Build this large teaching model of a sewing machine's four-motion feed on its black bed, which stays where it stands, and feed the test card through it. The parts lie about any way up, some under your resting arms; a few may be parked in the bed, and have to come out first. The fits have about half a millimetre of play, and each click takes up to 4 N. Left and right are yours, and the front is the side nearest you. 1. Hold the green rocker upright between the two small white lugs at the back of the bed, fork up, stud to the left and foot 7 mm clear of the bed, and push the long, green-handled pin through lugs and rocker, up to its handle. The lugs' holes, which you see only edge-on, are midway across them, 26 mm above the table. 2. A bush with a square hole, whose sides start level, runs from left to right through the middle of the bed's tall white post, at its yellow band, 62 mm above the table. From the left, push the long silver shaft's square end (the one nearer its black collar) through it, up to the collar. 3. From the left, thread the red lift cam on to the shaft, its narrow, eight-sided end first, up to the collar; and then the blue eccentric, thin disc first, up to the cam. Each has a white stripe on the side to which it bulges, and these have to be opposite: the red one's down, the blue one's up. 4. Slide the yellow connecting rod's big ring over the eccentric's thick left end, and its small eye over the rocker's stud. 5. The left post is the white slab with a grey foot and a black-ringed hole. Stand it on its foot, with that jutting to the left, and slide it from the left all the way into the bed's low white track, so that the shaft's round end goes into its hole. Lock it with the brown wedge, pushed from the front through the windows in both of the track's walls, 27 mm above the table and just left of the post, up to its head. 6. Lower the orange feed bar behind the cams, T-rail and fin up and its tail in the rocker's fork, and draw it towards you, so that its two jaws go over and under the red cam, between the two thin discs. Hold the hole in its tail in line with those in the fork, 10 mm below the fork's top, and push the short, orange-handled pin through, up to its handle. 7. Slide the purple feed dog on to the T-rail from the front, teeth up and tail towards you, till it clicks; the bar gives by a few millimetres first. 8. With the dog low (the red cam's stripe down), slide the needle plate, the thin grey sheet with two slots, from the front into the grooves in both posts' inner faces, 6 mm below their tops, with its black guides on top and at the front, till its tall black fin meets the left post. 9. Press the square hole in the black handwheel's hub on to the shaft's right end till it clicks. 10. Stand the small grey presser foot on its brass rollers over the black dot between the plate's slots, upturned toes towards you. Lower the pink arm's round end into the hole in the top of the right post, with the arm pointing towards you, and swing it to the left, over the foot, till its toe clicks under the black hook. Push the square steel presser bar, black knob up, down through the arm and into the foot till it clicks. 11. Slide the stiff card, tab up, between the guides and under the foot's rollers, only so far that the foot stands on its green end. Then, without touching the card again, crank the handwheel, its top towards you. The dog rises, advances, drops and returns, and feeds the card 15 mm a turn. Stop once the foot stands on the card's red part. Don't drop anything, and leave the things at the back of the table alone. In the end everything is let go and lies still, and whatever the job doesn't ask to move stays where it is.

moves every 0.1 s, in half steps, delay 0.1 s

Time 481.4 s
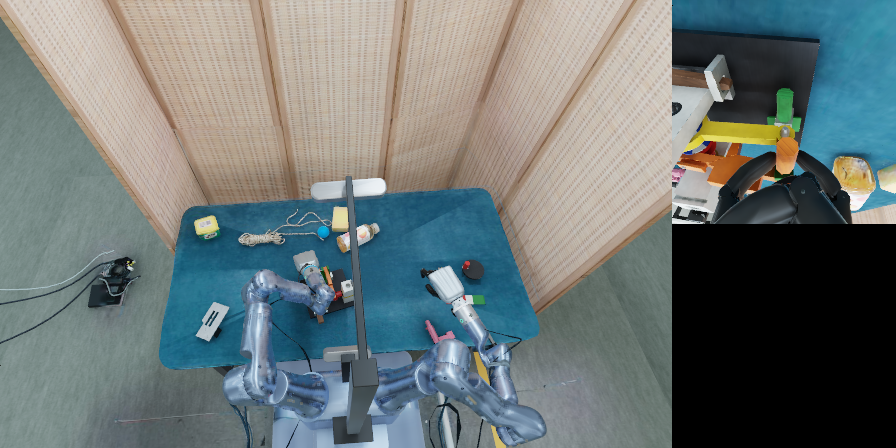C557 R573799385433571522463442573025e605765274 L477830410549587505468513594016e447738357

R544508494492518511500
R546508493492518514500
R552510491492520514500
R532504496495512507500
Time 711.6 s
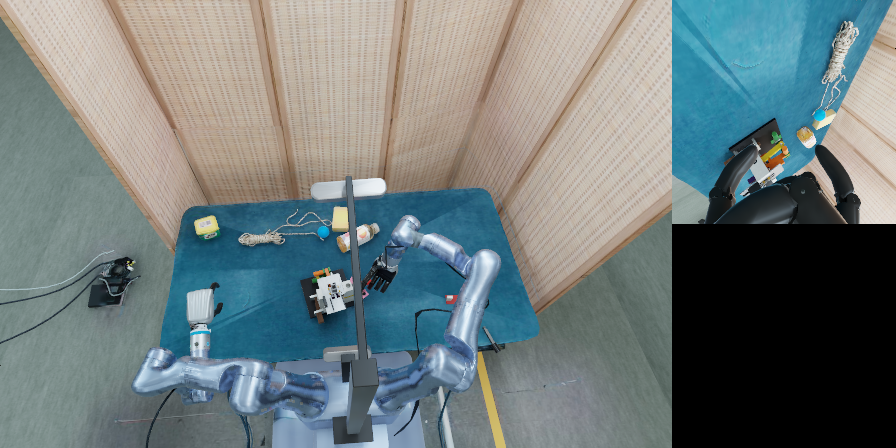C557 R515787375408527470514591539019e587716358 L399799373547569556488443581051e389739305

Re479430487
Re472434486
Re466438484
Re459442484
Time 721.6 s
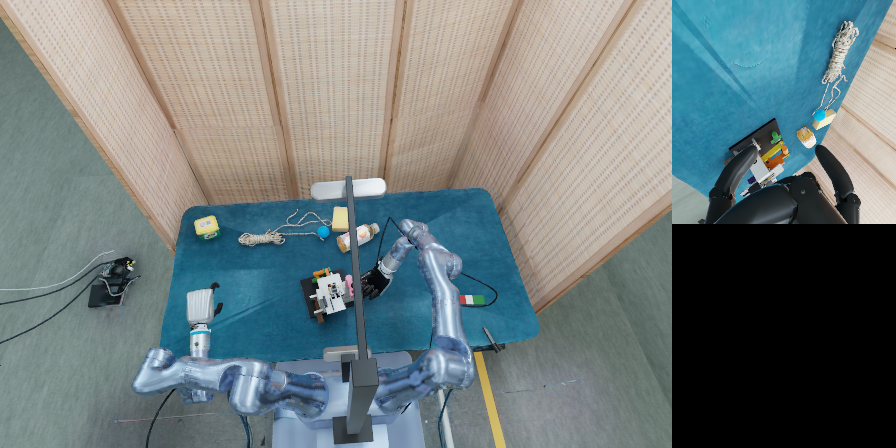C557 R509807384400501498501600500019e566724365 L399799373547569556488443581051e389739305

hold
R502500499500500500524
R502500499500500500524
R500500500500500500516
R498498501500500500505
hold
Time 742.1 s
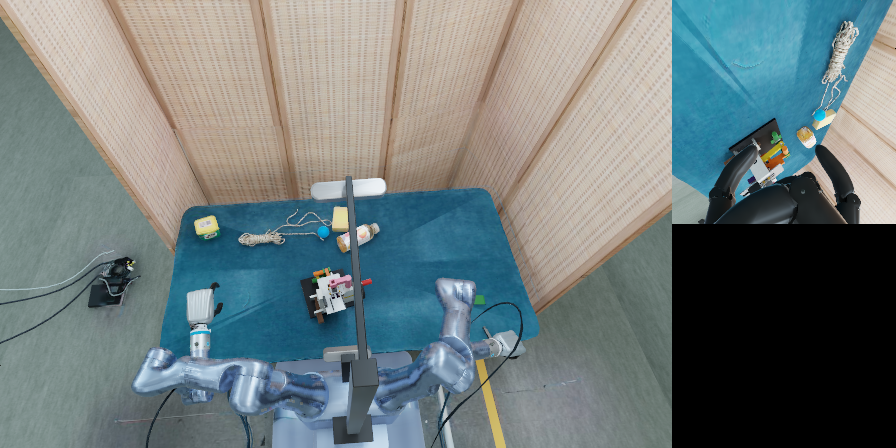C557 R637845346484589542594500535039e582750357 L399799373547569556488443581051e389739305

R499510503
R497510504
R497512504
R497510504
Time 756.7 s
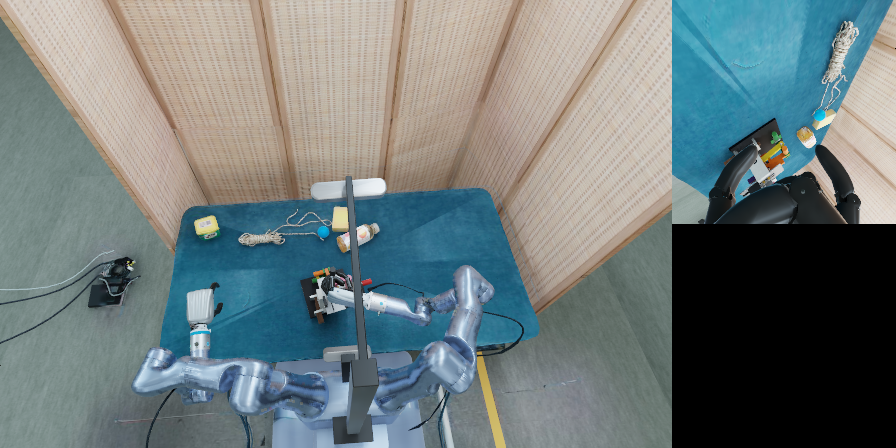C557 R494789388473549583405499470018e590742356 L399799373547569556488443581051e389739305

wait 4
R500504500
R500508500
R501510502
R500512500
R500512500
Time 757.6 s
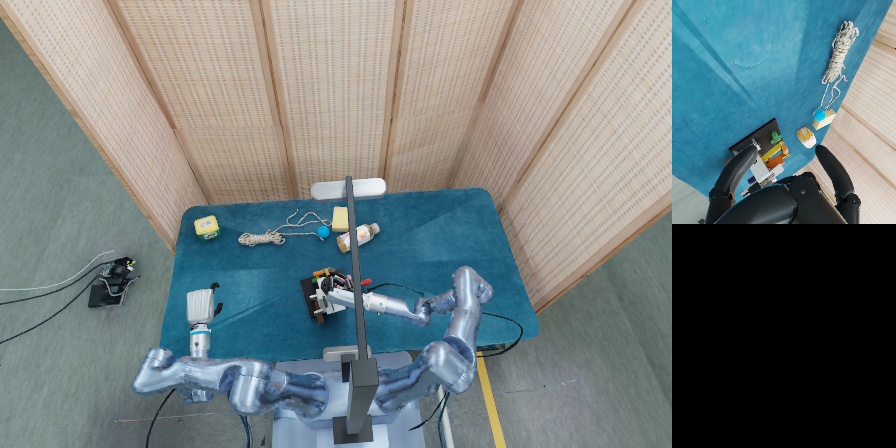C557 R494790388473549583405499470018e590743356 L399799373547569556488443581051e389739305

R500500500
R500500500500500500490
hold
hold
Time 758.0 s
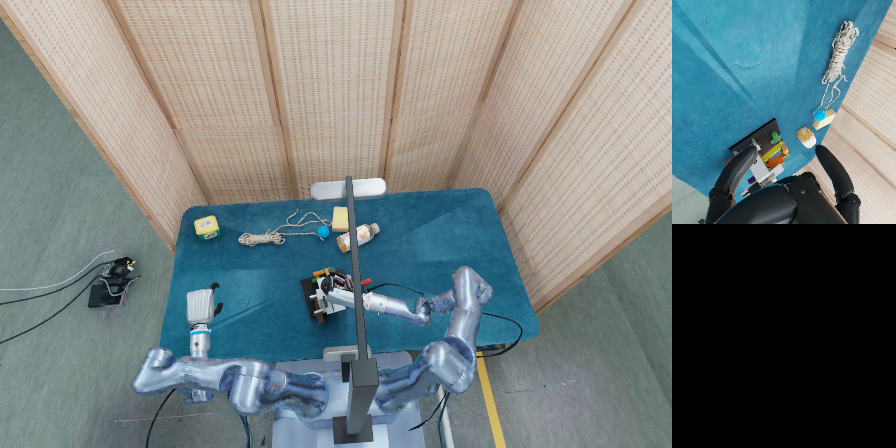C557 R494790388473549583405499470018e590743356 L399799373547569556488443581051e389739305

hold
hold
R501504502
R501504502
R500504500
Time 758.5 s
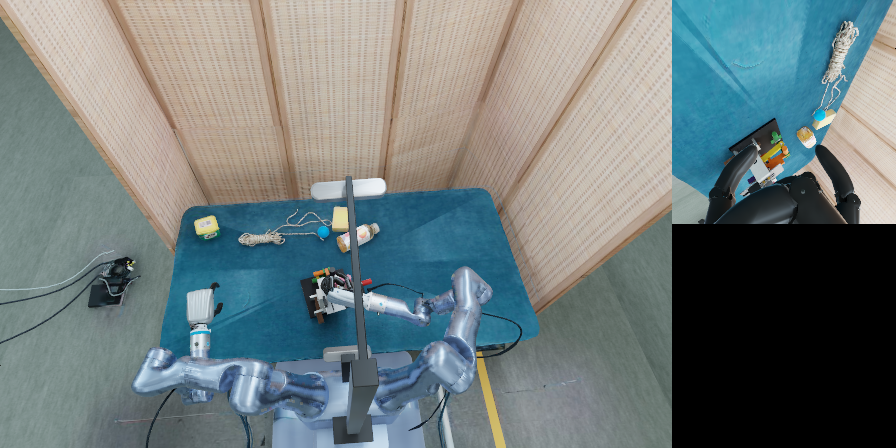C557 R494790388473548583405498470018e590743356 L399799373547569556488443581051e389739305

R500504500
R500504500
R500504500
R500504500
R500504500
R502504499
R502504499
R500504500
R500504500
R500504500
R503504501
R503506501
R503506501
R503504501
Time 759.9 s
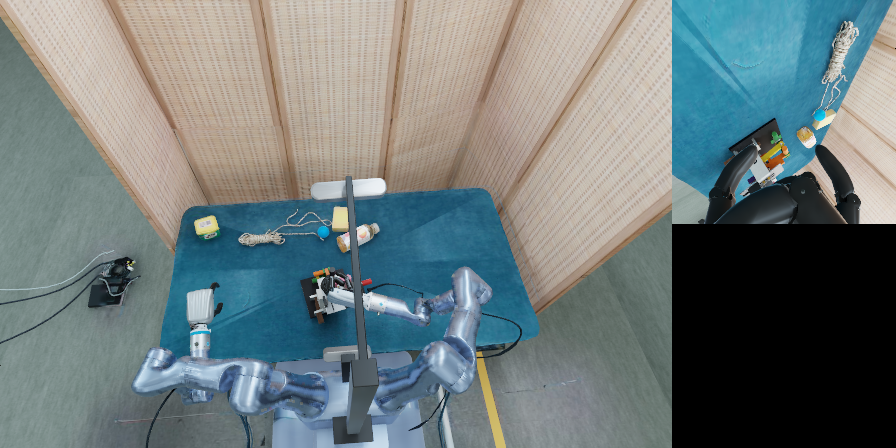C557 R494790388472548583405498470018e590743356 L399799373547569556488443581051e389739305

R503504501
R503506501
R503506501
R503504501
R503504501
R503506501
R503506501
R503504501
R503506501
R502506499
R502506499
R502506499
R503506501
R503506501
R503506501
R503506501
R503506501
R502506499
R502506499
R503506501
R503504501499496498490
R503502501499492498490
R503502501501490497490
R503502501502490499490
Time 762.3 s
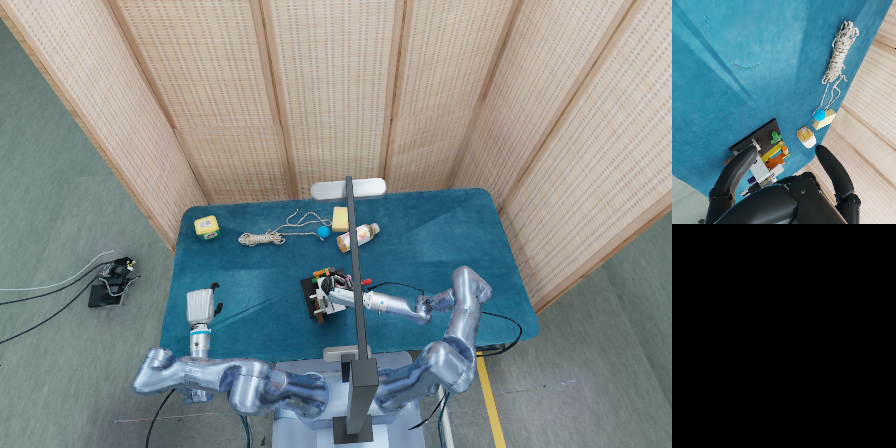C557 R494791388469549581406498465018e589742357 L399799373547569556488443581051e389739305

R503500501502490499490
R503498501502490499490
R501496502503494501490
R501496502
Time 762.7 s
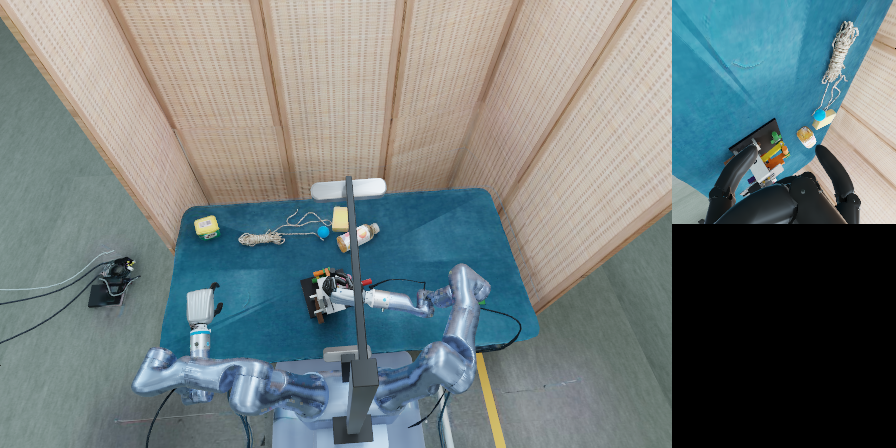C557 R494791388465549580408498460018e588741357 L399799373547569556488443581051e389739305

R501496502
R501496502
R501496502
R501496502
R501496502
R501496502
R501496502
hold
R500502500
R500506500
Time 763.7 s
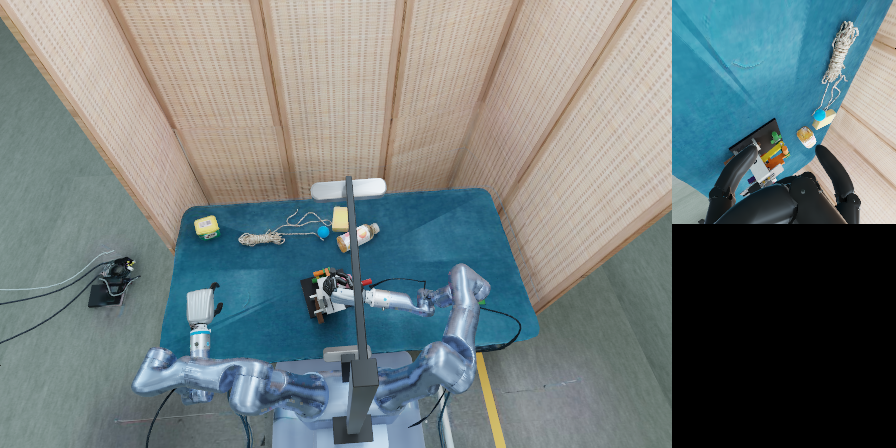C557 R494791388464548580409498460018e588741358 L399799373547569556488443581051e389739305

R500510500
R500512500
R500516500
R500500500500500500490
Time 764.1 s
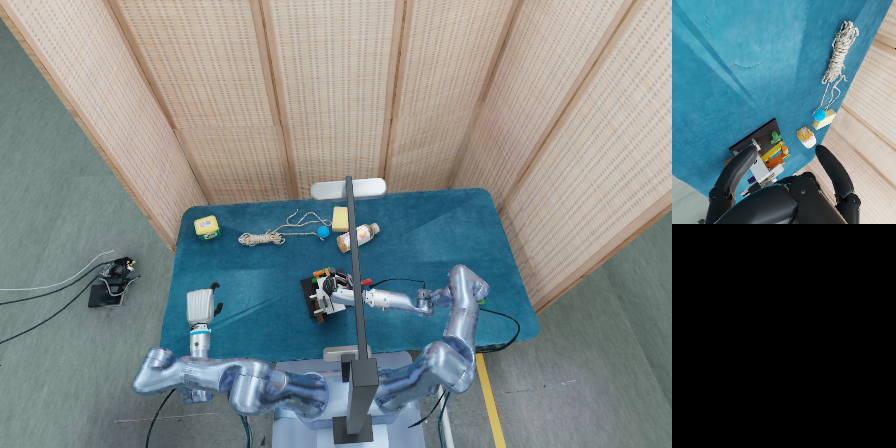C557 R494791389463547580409498459018e588742357 L399799373547569556488443581051e389739305

hold
hold
hold
hold
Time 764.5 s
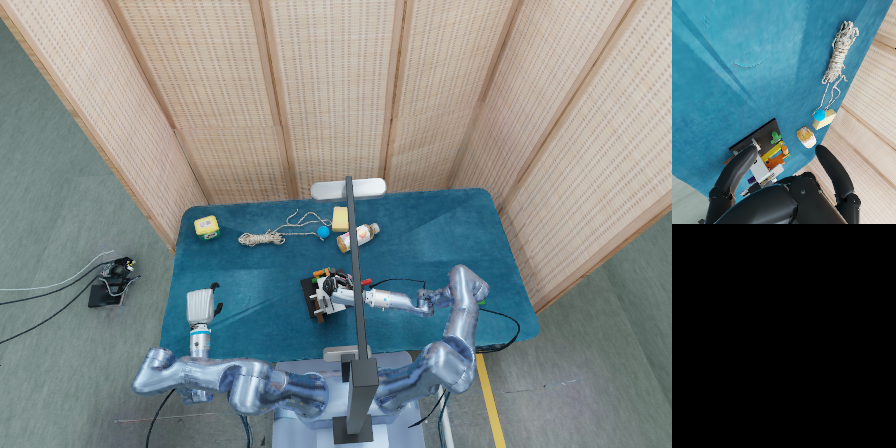C557 R494791388463547580409498459018e588742357 L399799373547569556488443581051e389739305

R500506500
R499508498
R499508498
R499506498
R499506498
R499506498
R499506498
R499506498
R500506500
R500506500
R499506498
R499506498
R501506497
R501504497
R501504497
R501506497
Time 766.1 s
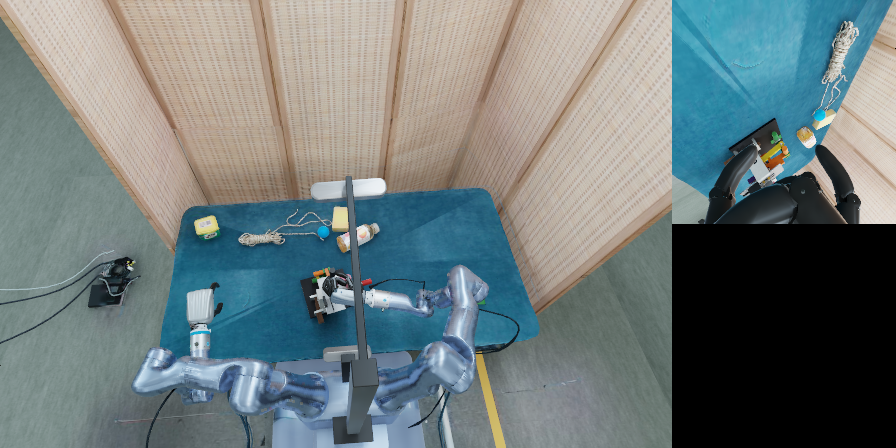C557 R494791388463547580409498460018e587743357 L399799373547569556488443581051e389739305

R501506497
R501504497
R501504497
R501506497
R501504497
R501504497
R501504497
R501504497
R501504497
R501504497
R502504499
R502504499
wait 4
R500500500
R500498500
R501498497505506502490
R500498496508510502490
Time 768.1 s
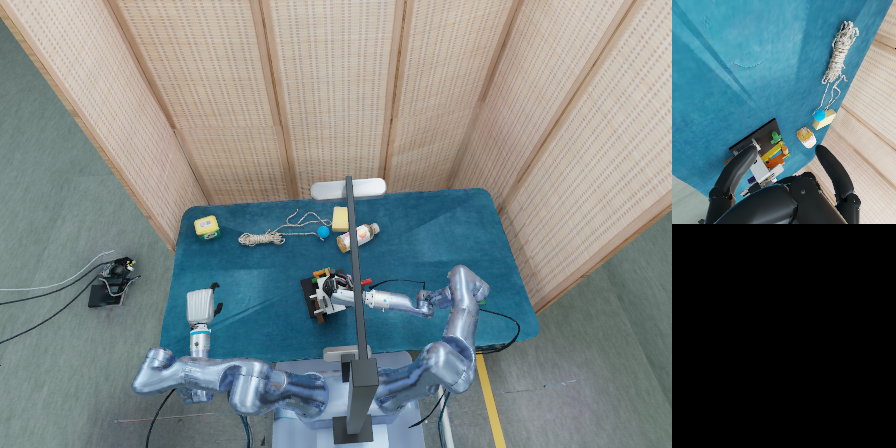C557 R494792388465546582408499461018e588743357 L399799373547569556488443581051e389739305

R498496497503506505490
R498490501
R498490501
R498490501
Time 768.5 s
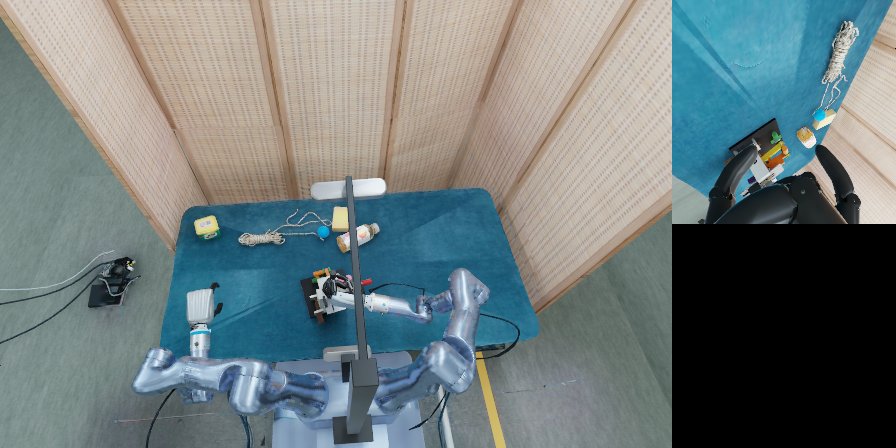C557 R494792387467545583407499463018e589745356 L399799373547569556488443581051e389739305

R498490501
R498490501
R498490501
R498490501
R498492501
R498494501
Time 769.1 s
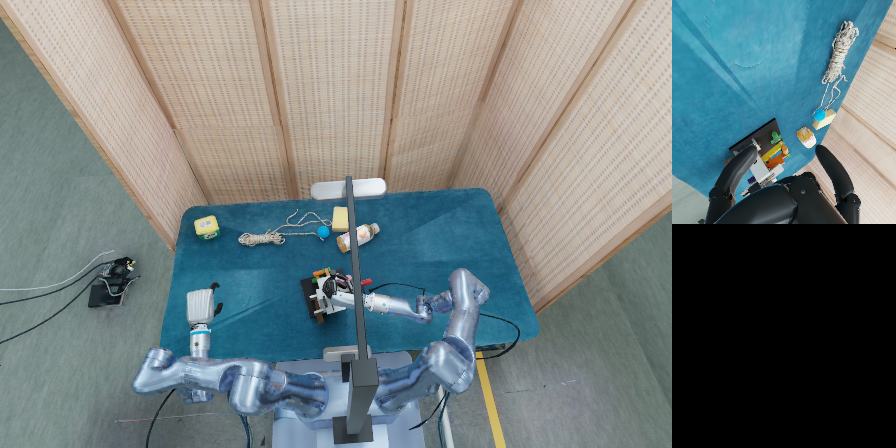C557 R494792387466544583407498463018e589745356 L399799373547569556488443581051e389739305

hold
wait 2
R500504500
R500508500
R500510500
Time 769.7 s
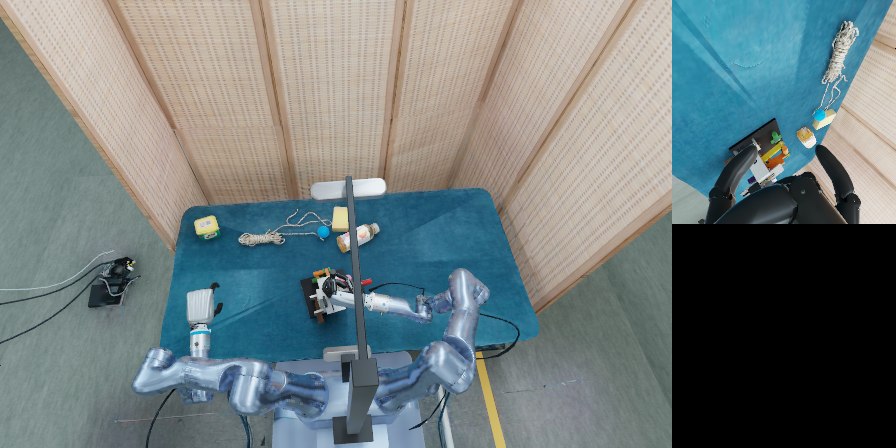C557 R494792388466543583407498463018e588746356 L399799373547569556488443581051e389739305

R499512498
R501514497
R500500500500500500490
hold
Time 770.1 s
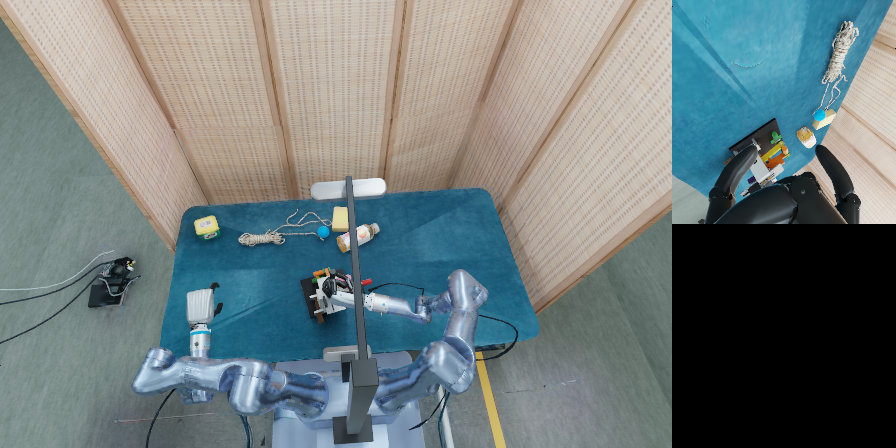C557 R494792388465542584407497463018e588747356 L399799373547569556488443581051e389739305

hold
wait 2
R500504500
R500508500
R500506500
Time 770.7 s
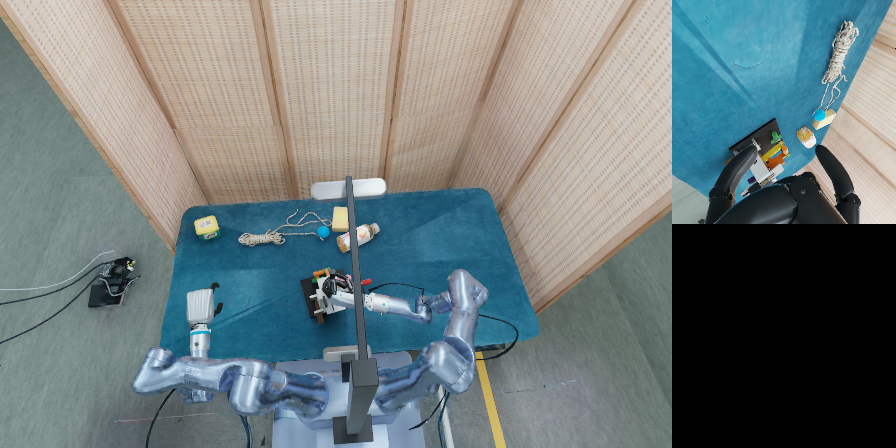C557 R494792388466543584407497463018e588746356 L399799373547569556488443581051e389739305

R500506500
R500506500
R500506500
R500506500
R502506499
R502504499
R502504499
R502504499
R500504500
R500504500
R502504499
R502504499
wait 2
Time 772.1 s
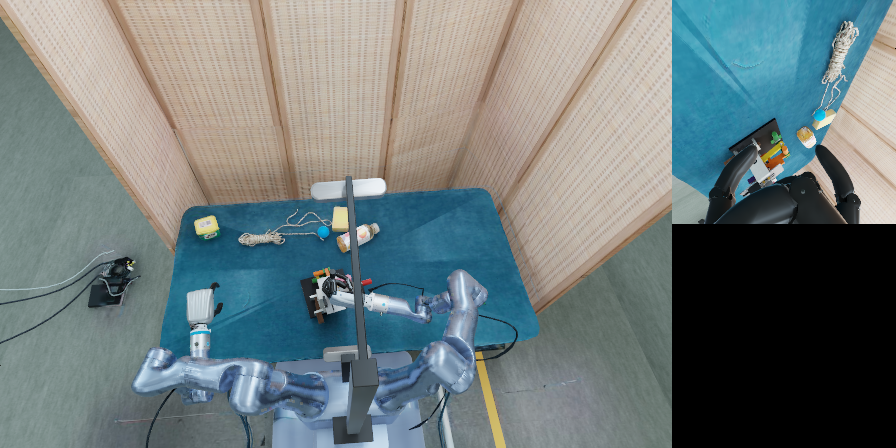C557 R494792388466543584407497463018e588747356 L399799373547569556488443581051e389739305

hold
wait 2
R500502500
R500506500
R499506498
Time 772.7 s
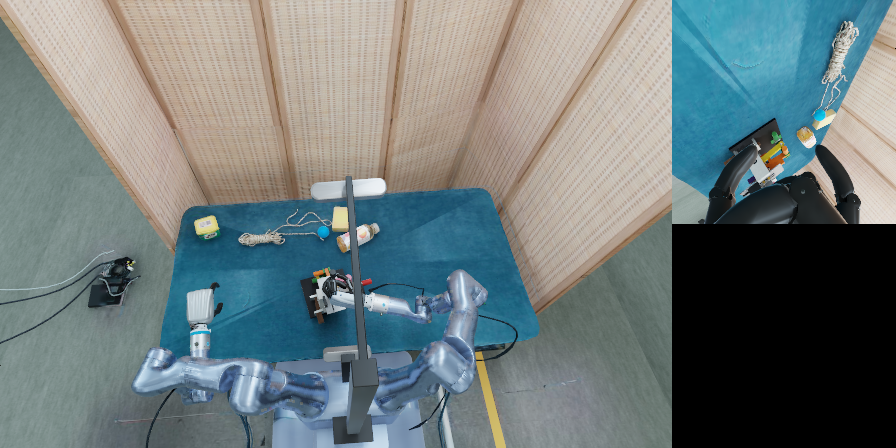C557 R494793388466543584407497463018e588747356 L399799373547569556488443581051e389739305

R499506498
R500506500
R500506500
R499506498
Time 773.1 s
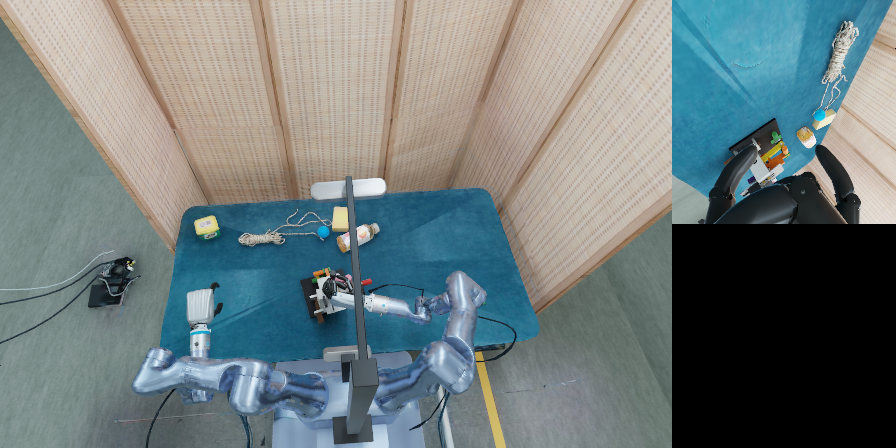C557 R494795388466543584407497463018e587749355 L399799373547569556488443581051e389739305

R499506498
R500506500
R500506500
hold
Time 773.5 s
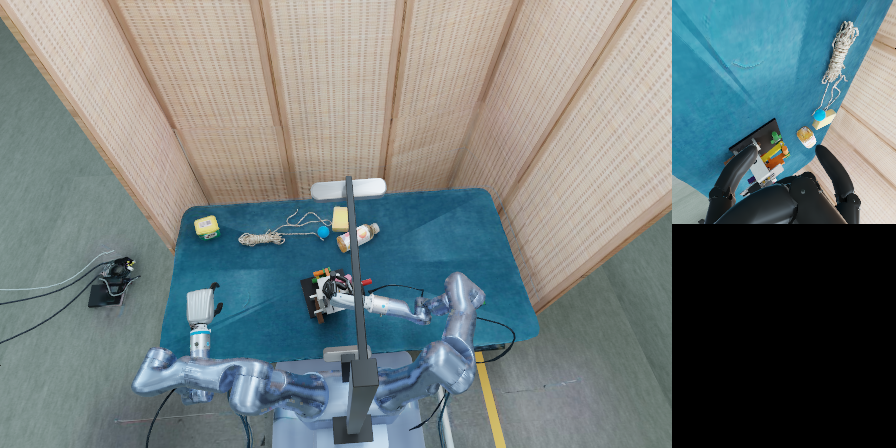C557 R494796388466543584407497463018e587750355 L399799373547569556488443581051e389739305

hold
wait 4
R500504500
R500506500
R500508500
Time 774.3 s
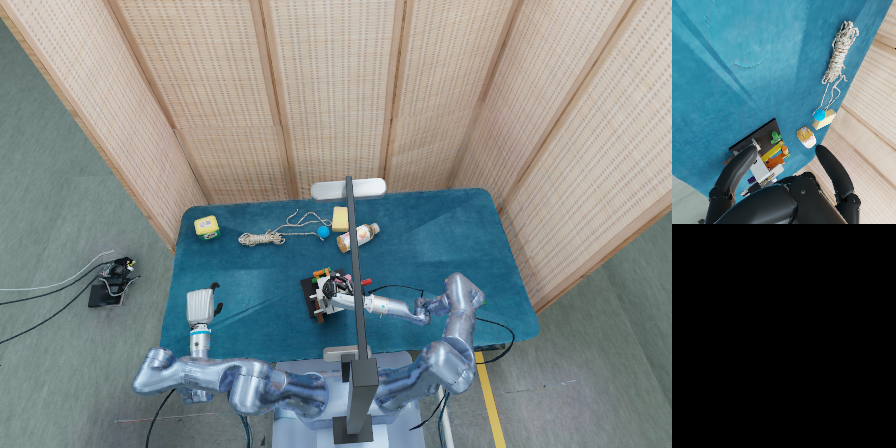C557 R494796388465542584407497463018e587751355 L399799373547569556488443581051e389739305

R500512500
R500514500
R500500500500500500490
hold
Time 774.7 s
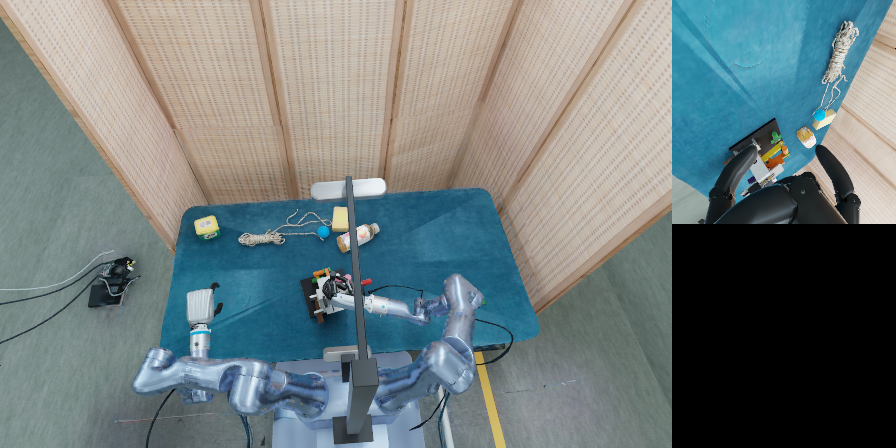C557 R494796388465541584407496463018e586752355 L399799373547569556488443581051e389739305

hold
hold
hold
hold
hold
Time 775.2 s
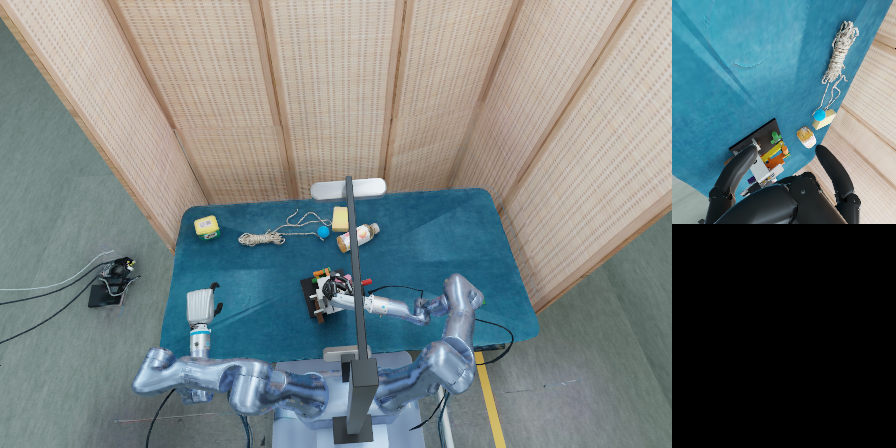C557 R494796388465542584407496463018e586751355 L399799373547569556488443581051e389739305

R501498502498500497490
R500494500499496498490
R499496498500494500490
R500498496502492499490
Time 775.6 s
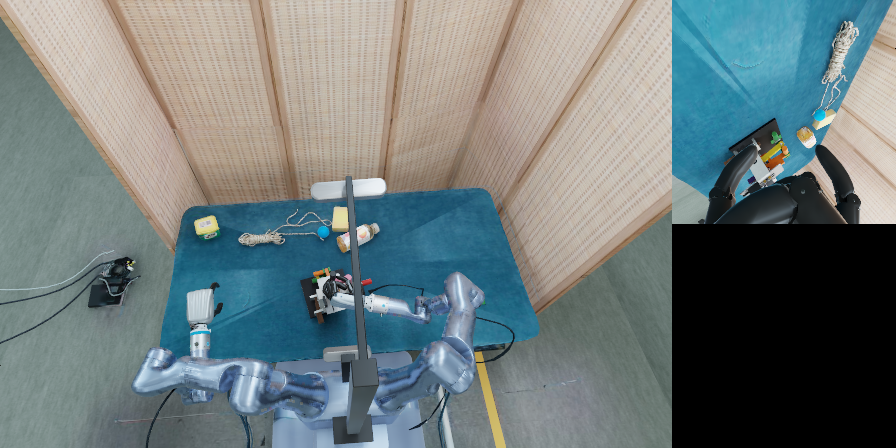C557 R494797388464543583408497461018e586750355 L399799373547569556488443581051e389739305

R502498495500492500490
R501496497
hold
hold
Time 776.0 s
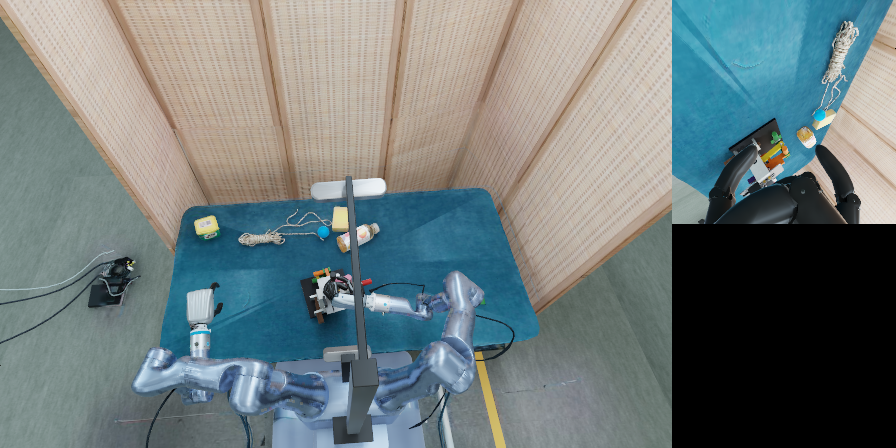C557 R494796387462544581409497459018e586749356 L399799373547569556488443581051e389739305

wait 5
R500502500
R500504500
R500508500
R499508498
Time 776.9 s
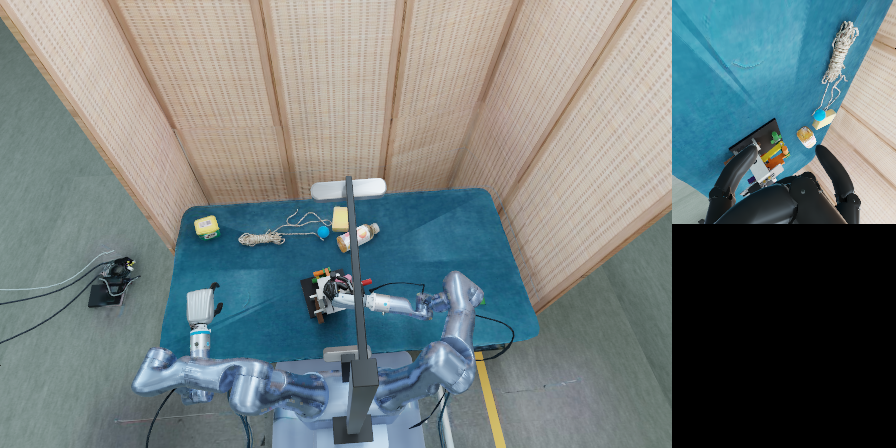C557 R494796387461543581409497458018e586749356 L399799373547569556488443581051e389739305

R500508500
R500508500
R502506499
R501504497
